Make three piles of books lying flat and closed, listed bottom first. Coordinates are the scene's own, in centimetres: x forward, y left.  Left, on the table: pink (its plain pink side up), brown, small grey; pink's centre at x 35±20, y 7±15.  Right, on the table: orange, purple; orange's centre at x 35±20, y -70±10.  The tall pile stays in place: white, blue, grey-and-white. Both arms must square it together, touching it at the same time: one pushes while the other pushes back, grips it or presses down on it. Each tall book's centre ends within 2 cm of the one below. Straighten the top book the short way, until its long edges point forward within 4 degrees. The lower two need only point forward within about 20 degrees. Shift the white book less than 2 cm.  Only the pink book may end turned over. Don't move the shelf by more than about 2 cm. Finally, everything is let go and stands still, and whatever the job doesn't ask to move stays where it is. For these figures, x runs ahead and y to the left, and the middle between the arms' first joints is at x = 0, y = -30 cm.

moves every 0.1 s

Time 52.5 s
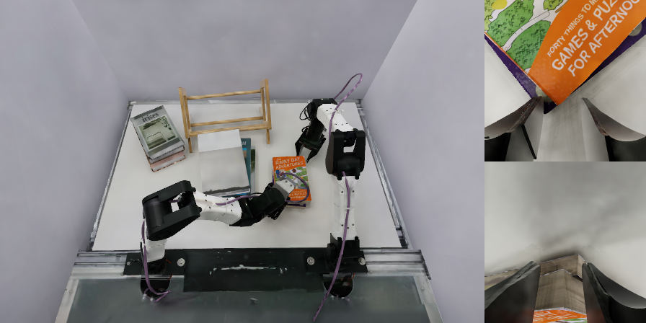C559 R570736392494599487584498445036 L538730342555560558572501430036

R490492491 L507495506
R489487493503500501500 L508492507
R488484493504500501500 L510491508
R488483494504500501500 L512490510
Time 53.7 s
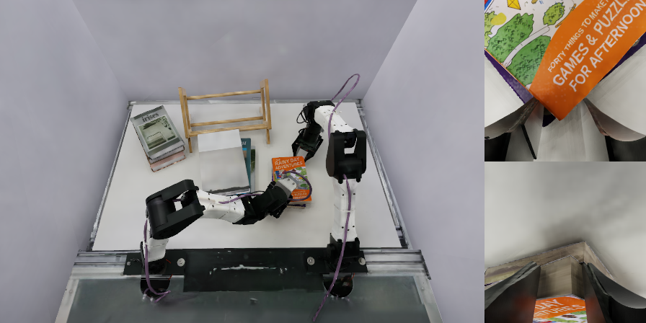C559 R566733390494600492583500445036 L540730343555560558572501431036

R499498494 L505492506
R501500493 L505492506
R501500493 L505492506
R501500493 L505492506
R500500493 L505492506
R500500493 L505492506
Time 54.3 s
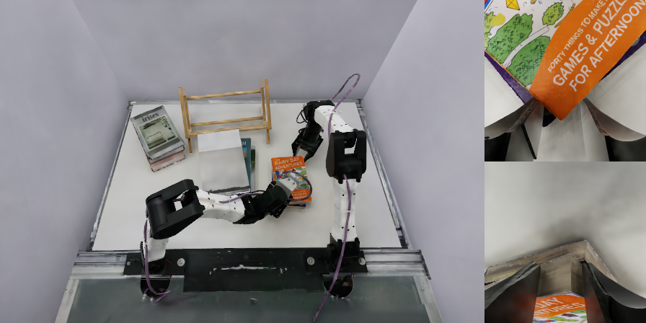C559 R566733390494600492583500445036 L541730343555561557571501430036

R501500493 L505492505502500498500
R501500493 L505492505502499497500
R501500493497500500500 L505492505502499497500
R500500493497500500500 L504493505502499497500
R501500493497500500500 L504493505502499497500
R500500493497500500500 L504493505502499497500
R501500493497500500500 L504493505502499497500
R501500493497500500500 L504493505502499497500
R501500492497500500500 L504493505502499497500
R500500492497500500500 L504493504502499497500
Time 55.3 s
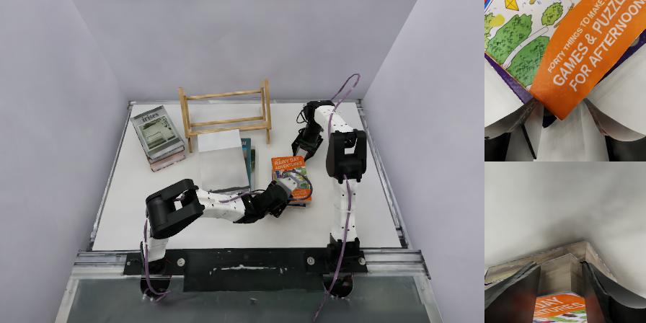C559 R566733391494600493583501445036 L541730344555561557571501429036

R500500492497500500500 L504493504502499497500
R500500492496499500500 L504493504502499497500
R500500492496499500500 L504493504502499497500
R494497476487499502500 L505484515506495493500
R488495460478498504500 L506474526510491488500
R489491460478498504500 L509466527511491486500
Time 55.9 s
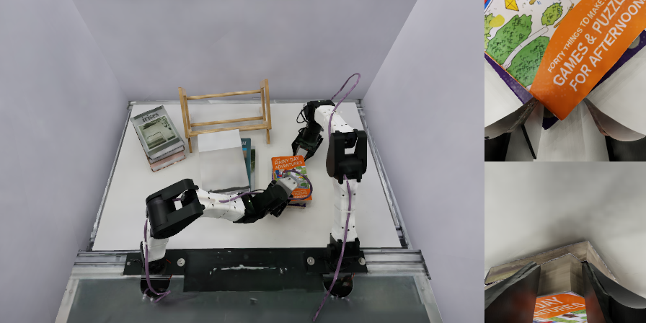C559 R566732391494600494583502445036 L541730344556560557571501430036

R490487459478498505500 L512458527511491485500
R494483454477498505500 L515448524511492485500
R498477450477499505500 L520437522511492484500
R515479442477503505500 L531437518511496484500
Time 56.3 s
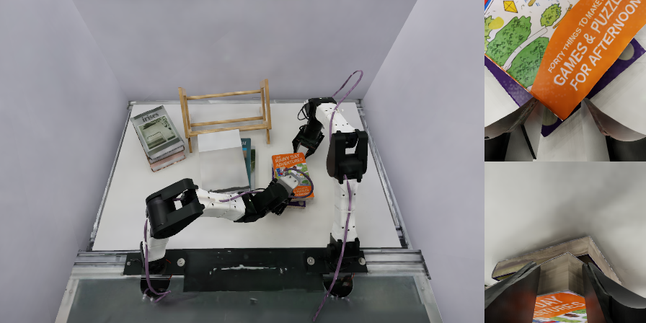C559 R567730393494600496583502444037 L543727345557558558571500430036

R529482434476506506500 L541440513511500484500
R541486425476508507500 L548449508511503485500
R543492423476509508500 L549462506510505488500
R539498425477508508500 L548474508509505490500
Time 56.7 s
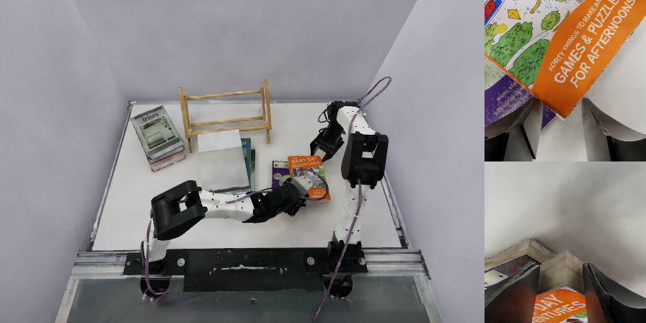C559 R584728385494600496574502433037 L557720341567552553563498422037

R535502426478508509500 L546479509508505491500
R531502426478507510500 L546478510508506491500
R530500425478508511500 L547476509508506490500
R524498427478506512500 L545474510508505490500
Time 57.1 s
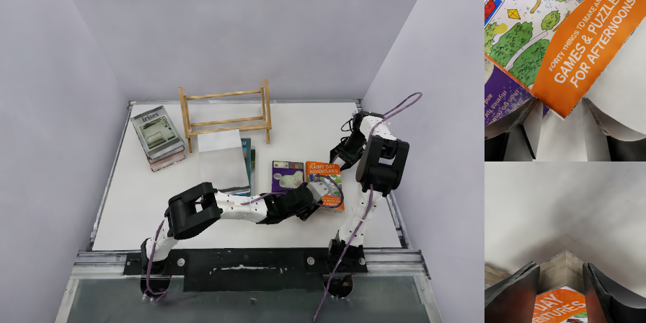C559 R602731377493600497564502423037 L569723337573553543552498415037

R518498429478505513500 L542473511508504490500
R508497433478503513500 L535472512508502490500
R500497436478502514500 L530472514507501490500
R490496441479500514500 L524471516507499490500
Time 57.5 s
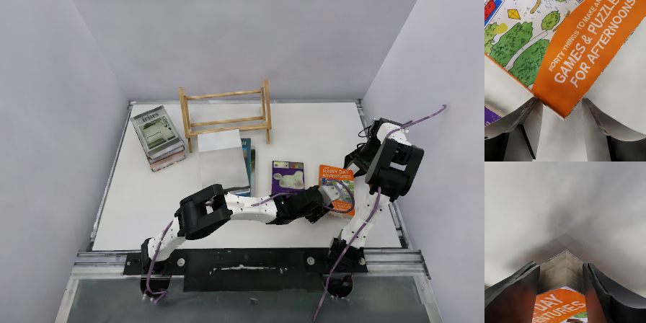C559 R614732372493600498557503418037 L577724334577553537544499410037

R484495444479498514500 L520471517507498490500
R478494447479497514500 L515470518507496489500
R474493449479496514500 L513469519507495489500
R473493450479495515500 L512469519507495489500
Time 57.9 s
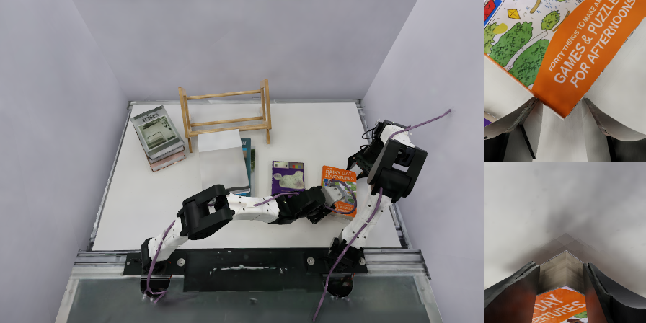C559 R616733371493600499555503417037 L578725334577553536542499409037

R473493450478495515500 L512468519507495489500
R473493450478496515500 L512469519507495489500
R473493450478495515500 L512468519507495489500
R473493450478496515500 L512468519507495489500
R473493450478496515500 L512469519507495489500
R473497446478495515500 L510478516506495490500
R473502442478495515500 L507488512506495491500
R472506439478495515500 L504498509505495492500
R472508436478495515500 L501506507505494493500
R472506441479495514500 L501506510505494493500
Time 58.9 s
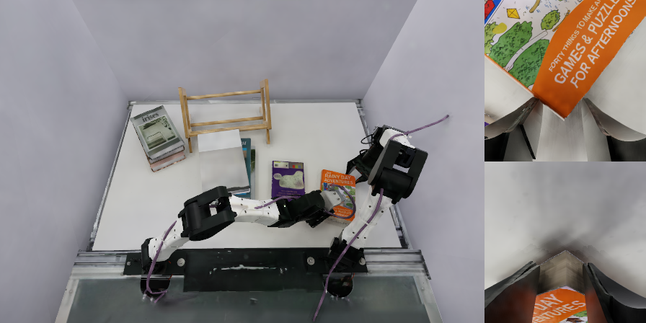C559 R616737367492600497555502416037 L578730331576555534541499409037

R473504446479495514500 L502505514505493492500
R474502450480495514500 L503498519506493492500
R475501451480495514500 L503494520505492492500
R474501451479495514500 L502492520505492492500
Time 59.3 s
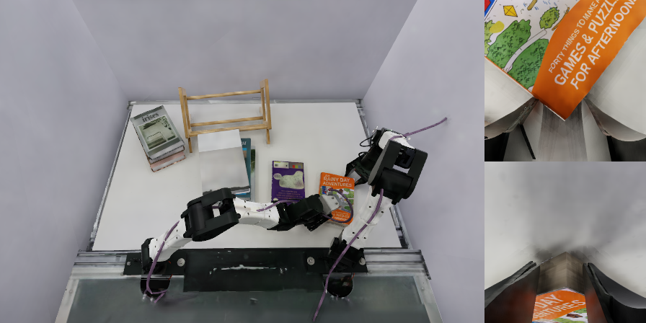C559 R615738367492600498555502417037 L577734330576556533540500408037

R474501451479495514500 L502490520505492492500
R474501451479495514500 L502488520505492492500
R474501450479496514500 L502488520505492492500
R474501451479496514500 L502488520505492492500
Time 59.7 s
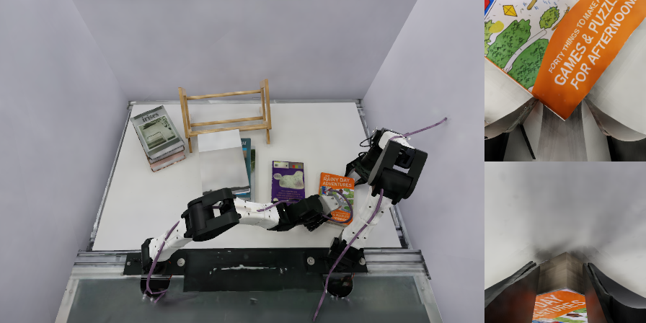C559 R615738367492600498555502417037 L577735330576556533540500408037

R474501451479496514500 L502488520505492492500
R474501451479495514500 L502488520505492492500
R474501451479496514500 L502487520505492492500
R474501450479496514500 L502487520505492492500
R474501451479496514500 L502487520505492492500
R484501464485496510521 L497493510503495497500
R494501478491496505521 L492499500500497502500
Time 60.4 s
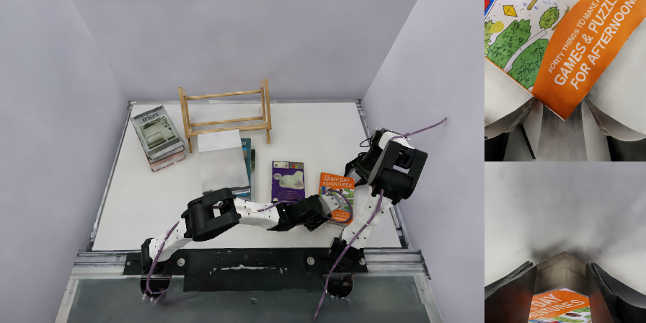C559 R615738366492600497556502417050 L577735330576555534541500409037

R499500493494495502515 L494500499499498503500
R505500509498494499500 L497501497498499505500
R511500519501490495500 L492501493498499505500
R517502527504486491500 L487501488498499505500
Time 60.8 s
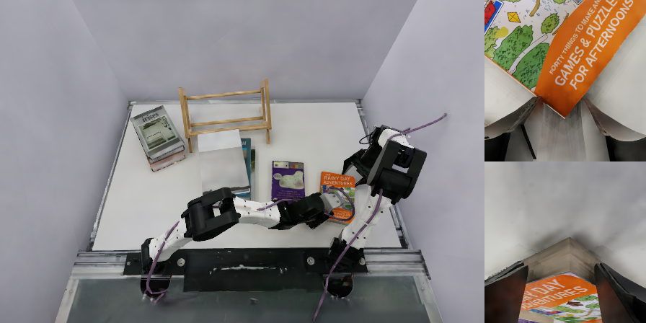C559 R615735369493600499559503420058 L579732332577554535541500409036

R524505534507483487500 L479496481498499506500
R532507538509481484500 L475484477498500506500
R529487533508485486500 L465471482497495506500
R524467525506489490500 L457461487496490506500
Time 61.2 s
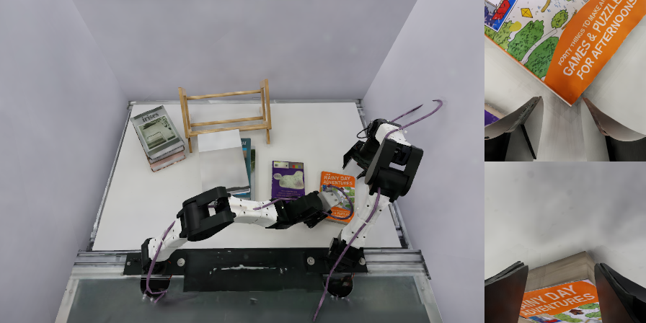C559 R618732376501600506570504429058 L575727332575554538544501410036

R493469520500493496500 L437476498495477506500
R462479515495495501500 L417499507494466508500
R434493514492496503500 L403516514493461509500
R420502515492499504500 L398519517493460509500
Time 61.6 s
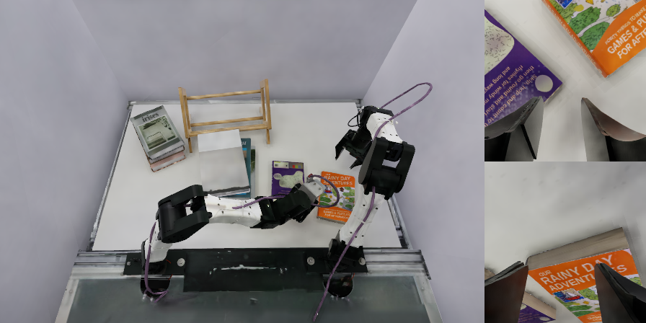C559 R608725382501600506576503435058 L561718335566553553563499423036

R421504519493502504500 L409513517495467507500
R425505522493505504500 L421506515497473505500
R438505521489506505500 L445512505497483504500
R448505517486506505500 L462523495497491506500
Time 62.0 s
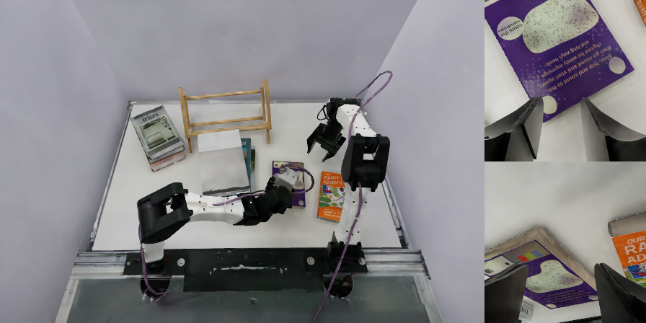C559 R578722389495600501578505438058 L540718344548553570583498444036

R472513509487506504500 L474529489496496507500
R490522500489505502500 L479528487496498507500
R504523495492505500500 L481524487496498507500
R508522498495503499500 L481524487496498507500
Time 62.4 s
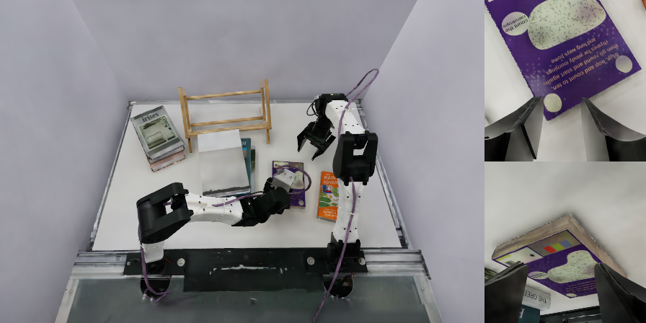C559 R571723390491599494576503435058 L539719344548553570584497445036

R509522499496502498500 L480525487496498508500
R509520501496502498500 L480525487496499508500
R509518503497502499500 L480525486496499509500
R509517504498502499500 L480526486496499509500
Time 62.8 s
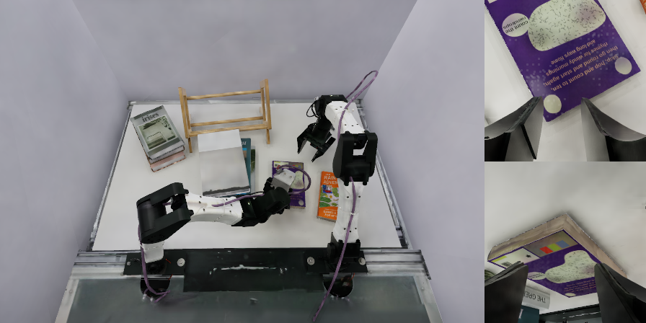C559 R571724389491599492576502435058 L539719344548552571584496446036

R509517504 L480525486496499509500
R509517504498502498500 L480525486495499509500
R509517504498501498500 L480525486495499509500
R509517504498501498500 L480525486495499509500
R509517504 L480525486495499509500
R509517504 L480526486495499509500
R509517504 L481524487496499509500
R509517504 L485518490497499508500
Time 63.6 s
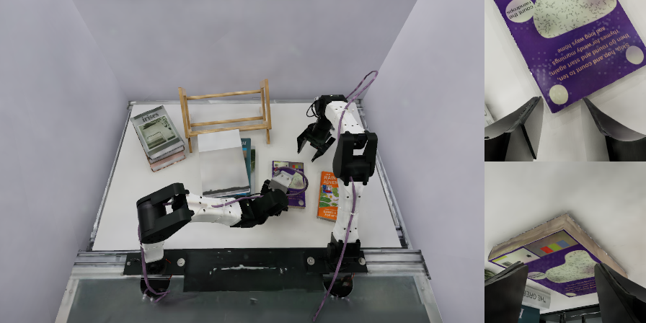C559 R571724389491599492576502435058 L537722343545555570585498447036

R509517504 L489512492498500506500
R509516504 L490511492498500506500
R508512503 L490511492498500506500
R506506504 L490511492498500506500
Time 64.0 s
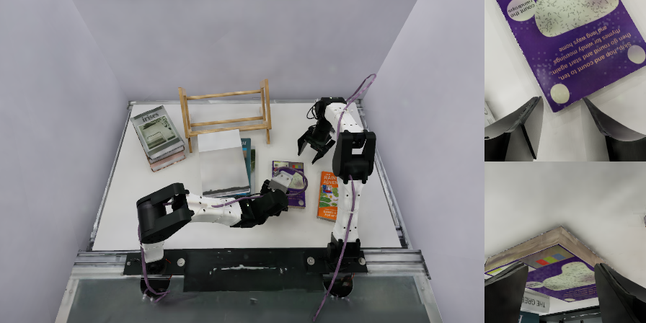C559 R572728388491599489575499434058 L536722343545555570585498447036

R504501503 L491511492498501506500
R503500503 L491511492498501505500
R503500503 L491511492498501505500
R503500502 L491511492498501505500
R503500502 L491510492498501505500
R503499502 L492510492498501505500
R503499502 L493508493499501505500
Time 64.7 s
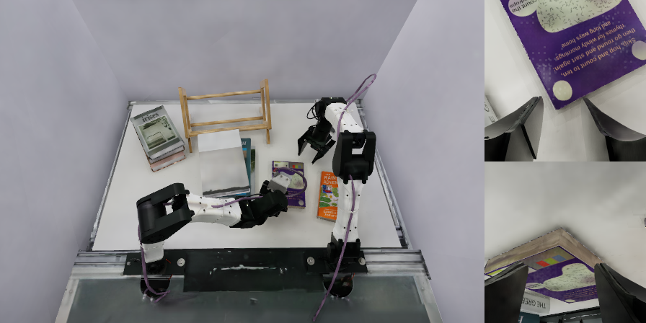C559 R572728389491599489575500434058 L536723343544556570585498448036

R503500502 L494507493499501504500
R503500502 L494507493499501504500
R503500502 L494507493499500504500
R503499502 L494506494499500504500
R503500502 L494506494499500504500
R503499502 L494506494499500504500
R503500502 L494506494499500504500
R498509502501498499478 L495515494499499504500
R493519503501496499478 L496523493499497503500
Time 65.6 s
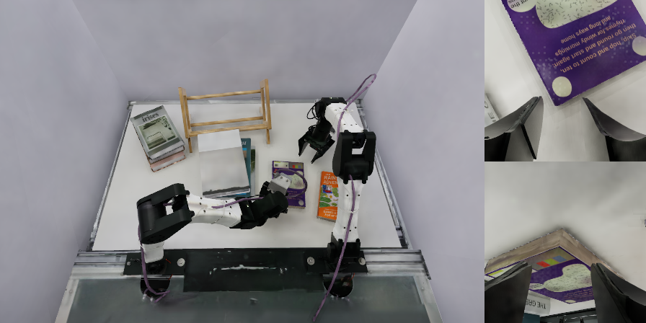C559 R572729389491599490575500434044 L535724342543557570585499448036

R493529502501496499485 L496531495499497503500
R496535502500497499500 L496534496499498502500
R496528502 L498525498
R497519504 L501515500
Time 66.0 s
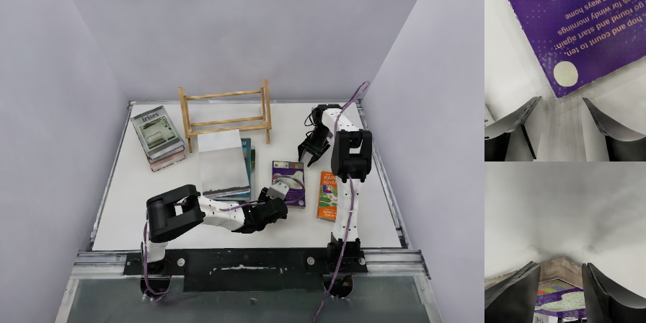C559 R572737388491599488575499434036 L534733341540559570586502449036

R497512504503498499500 L504509501
R495507501502498499500 L505508502
R493506498 L504510503
R490501496 L503509503
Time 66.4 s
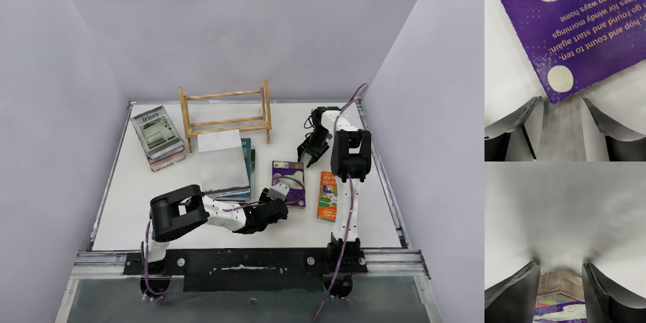C559 R571740389491599489575500434036 L535735341541559570586501449036

R488501493 L504505503
R486501491 L506501503
R485500491 L507499503
R489500494 L506499503
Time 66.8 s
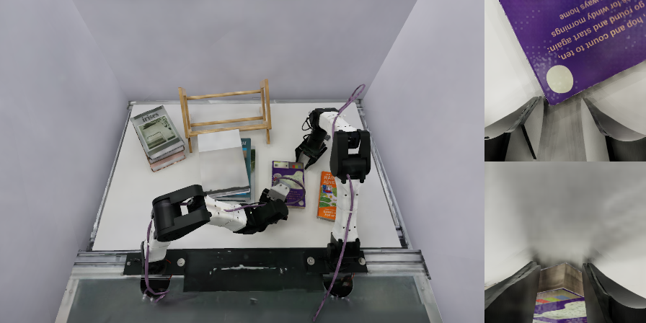C559 R569740387491599489576500435036 L535736341541559570586501449036

R490500495 L508499505
R489500493 L510499507
R488500492 L511499508
R488500492 L508499507
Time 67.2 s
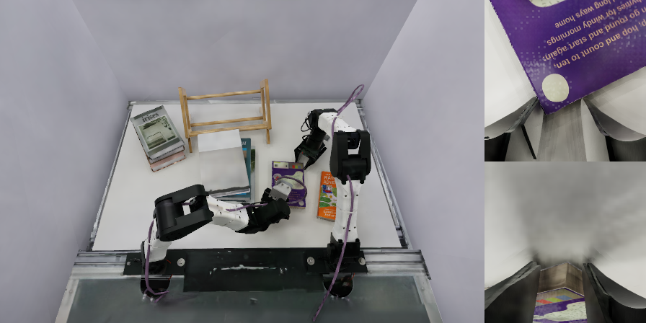C559 R568740387492599491575500434036 L537736342541558570586501449036

R489501493 L505499505
R491501493 L505499505
R491501493 L505499505
R491501493 L505499505
R491501493 L505499505
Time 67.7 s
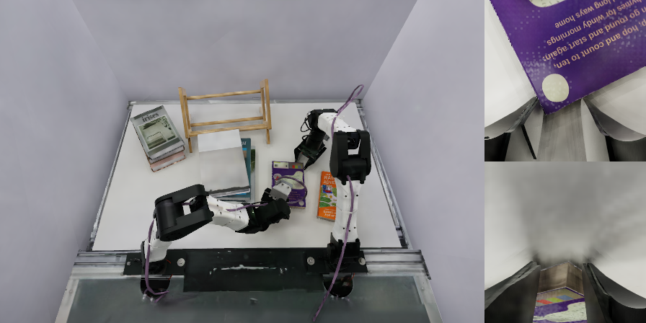C559 R568740387493599491575500434036 L537736342541558570586501449036

R491501493 L505499505
R491501493 L505499505
R491501493 L504499505
R491501492499497500500 L504499504
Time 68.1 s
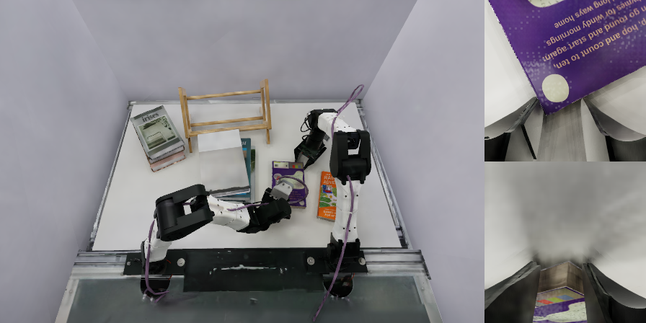C559 R568740387493599492575500434036 L537736342541559570586501449036

R491501493499497500500 L503499505
R487498477490496503500 L508487512504497493500
R484496461481495506500 L513475520507494488500
R484492462482495506500 L515467521508494486500
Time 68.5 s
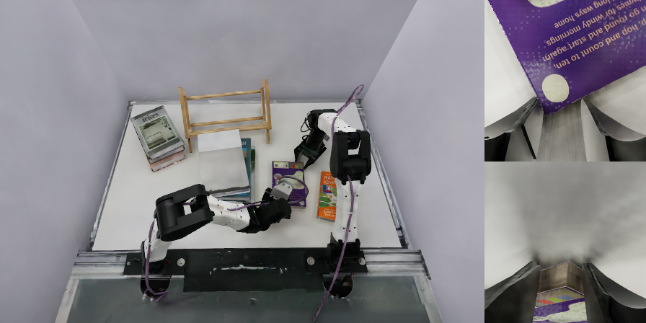C559 R568740387493599492575500434036 L537736342541559570586501449036

R484487462482496506500 L518459522509494485500
R485477463483496506500 L521443523510493482500
R486467463483496507500 L525427525511493479500
R489456462483496507500 L526416523511493480500
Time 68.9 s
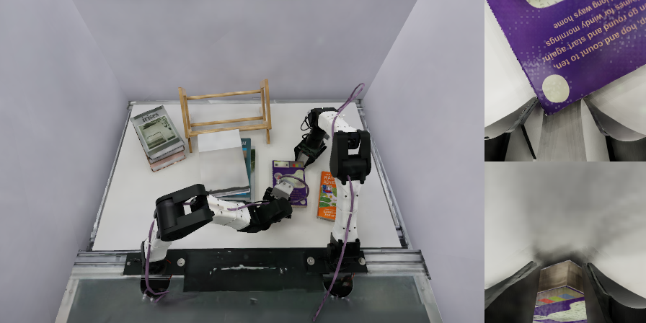C559 R568737388493599492575500434036 L539735343541558570586501449036

R492448459483496506500 L525408521510493481500
R506449451482498506500 L533409516510495482500
R518450444482500507500 L541415512509497482500
R531458437482502507500 L550432507509499483500
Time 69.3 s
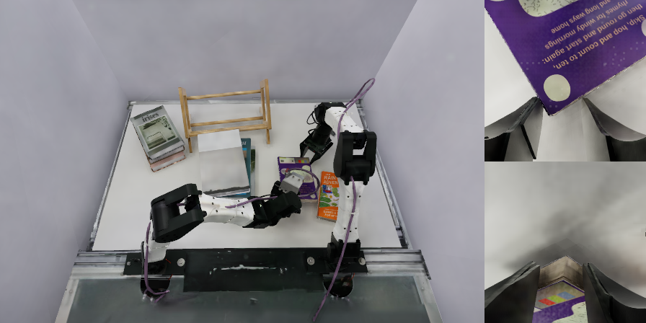C559 R575731387492599492572500431037 L547720342546554570585497447036

R538465433482503508500 L552448505508500486500
R539474432483502508500 L552466505507501489500
R537479434484501508500 L549481506505501493500
R533479437485500509500 L547486508505501494500
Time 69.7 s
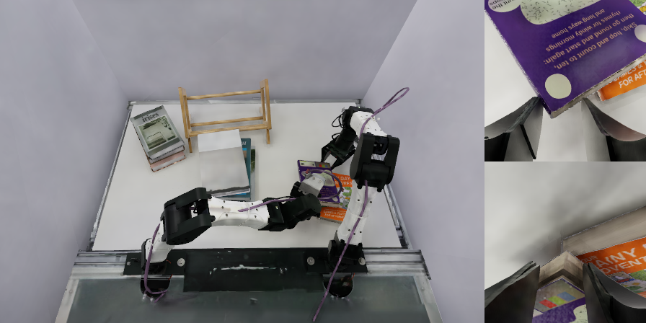C559 R594730379491599491565499424037 L564714337554550568581492441036

R531477438486500509500 L546484509505502494500
R525476440486500510500 L542482510505501494500
R520476440486499510500 L539482510505501494500
R510476444485498510500 L531482512505500494500
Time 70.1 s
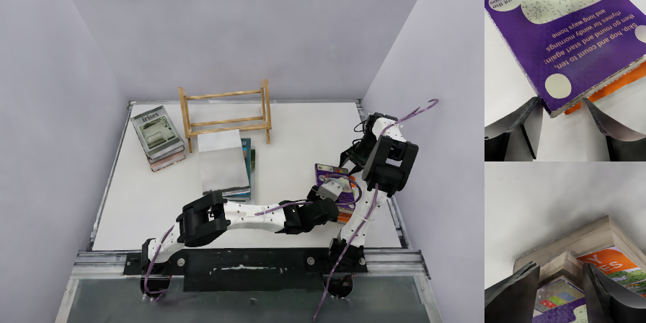C559 R610731374489599492559500419037 L577715334559550564576493436036

R503477447485496510500 L526482515504499494500
R493477451485495510500 L518482517504498494500
R487477453485494510500 L514482518504497494500
R482477455485494511500 L509481519504496494500
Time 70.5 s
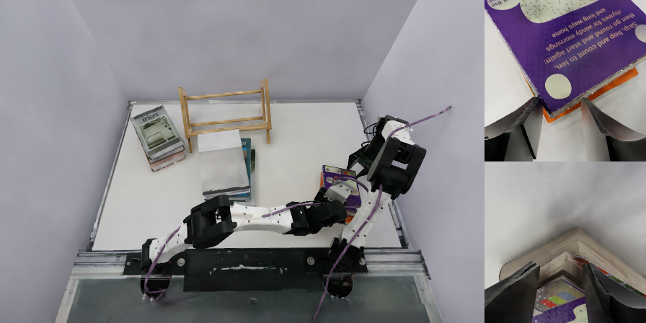C559 R616731371489599493557501418037 L582716332560551562574493433036

R479477456485494511500 L507480521505496493500
R478477457485494510500 L506479521505496493500
R476477458485494510500 L505479522505496492500
R476477458485494510500 L505479522505495492500
R476477458485494510500 L505478522505495492500
R477477457485494510500 L506478522504495492500
R477477457485494510500 L505478521505495492500
R477480455485494510500 L501492519504496494500
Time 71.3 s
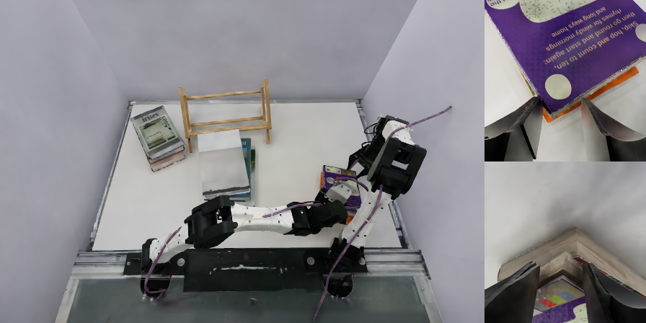C559 R616731371489599493557501418037 L582716332560551562574494433036

R477483453485494510500 L497505517503496496500
R477486451484494510500 L493516515503496497500
R477488451484494510500 L491522515503496497500
R478490454484495510500 L495516517504495495500
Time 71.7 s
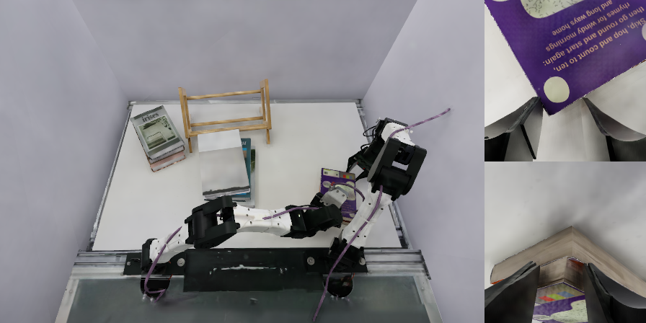C559 R615732369488599492558501419037 L578726330557556560574497432036

R479491457485495510500 L501506518504495493500
R480492460486495509500 L505496519505495492500
R480494460485495509500 L504498519504495492500
R480494460485495509500 L504499519504495493500
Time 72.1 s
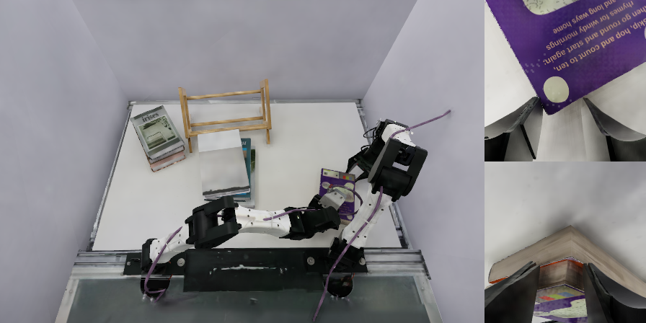C559 R615732369488599494558502419037 L577727330557556560573498432036

R480495460484495509500 L504500519504495493500
R479495460484495509500 L504500518504495493500
R480495460484495509500 L504500519504495493500
R480494460484495509500 L504500519504495493500
R480495459483495509500 L504500519504495493500
R480494459483495509500 L504500519504495493500
R480494460483495509500 L504500519504495493500
R480494459483495509500 L504500519504495493500
R480494460483495509500 L504500519503495493500
R490497472489496504520 L499502510502498498521
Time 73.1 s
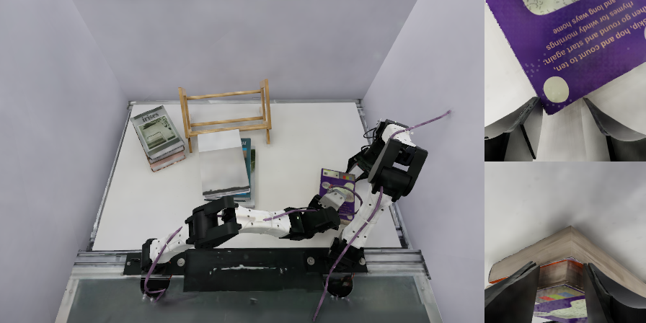C559 R615732368488599494558502419040 L578727330558555560574498432039

R499500485495496500520 L493504502500500503521
R501500497499495497515 L491502501500500505516
R504498512503494494500 L489500498499501507500
R510497522507490491500 L477499497499501506500
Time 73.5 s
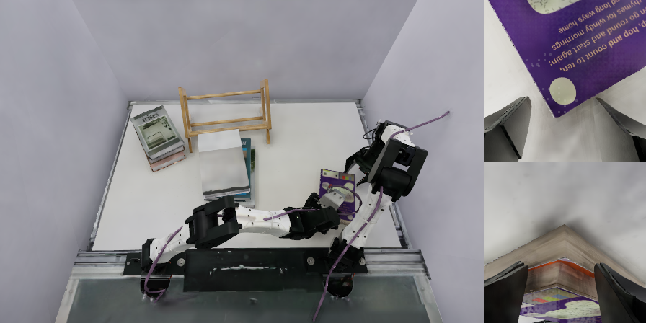C559 R615733367488599492560500420057 L576729331556557560574499433057

R516497531510486488500 L467497496500501504500
R522495542514482485500 L453492495
R528493549516479483500 L448480495
R522473539513482486500 L466446500501502495500
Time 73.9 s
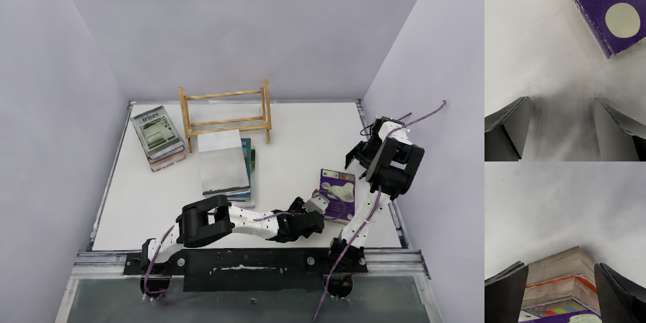C559 R619732375499600501570502429057 L560734329549563560574506433057

R515452528510486490500 L483421504501503494500
R483450515512472497500 L474421518499508502500
R452454503515457502500 L451436528497513514500
R423463493517441507500 L429454537495518523500
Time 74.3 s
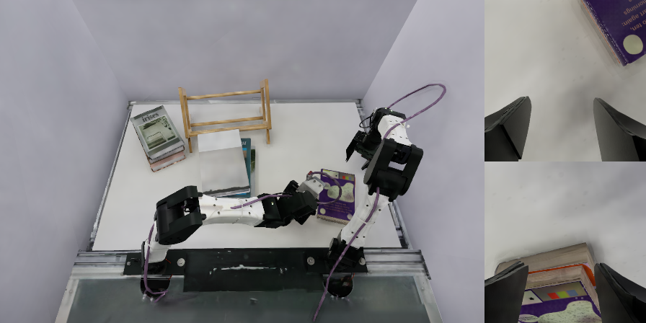C559 R618725380502600509582504442057 L555715335553561559573504431057

R410465494521433510500 L418467538494522528500
R411467503526430512500 L415474531491529527500
R413471506528430513500 L416477522489534524500
R413472508529431514500 L415480516485541516500
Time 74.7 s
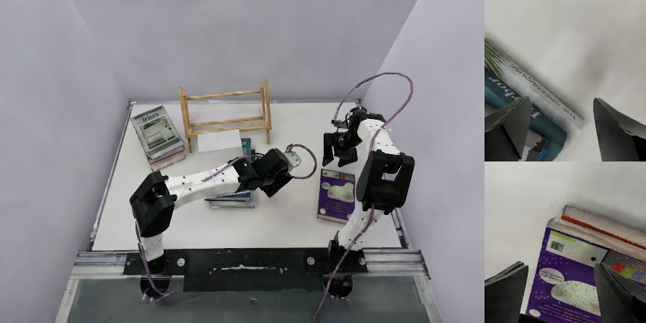C559 R588716375477595519597522512057 L527706355542578546557516420057

R410470508530431515500 L415481511482547509500
R408468507531435516500 L416484506482548500500
R407467504531438516500 L419486500482548494500
R406468499529444517500 L423487495487543488500
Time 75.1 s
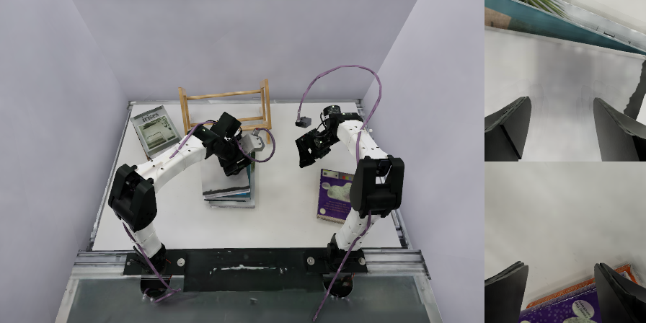C559 R562711374452586516568525569057 L496704367547586519530505405057

R406468496528449517500 L427485493491538483500
R407468493526455517500 L430484493496531479500
R408467492525459517500 L432482495499525476500
R416468493523465517500 L444483496501520476500
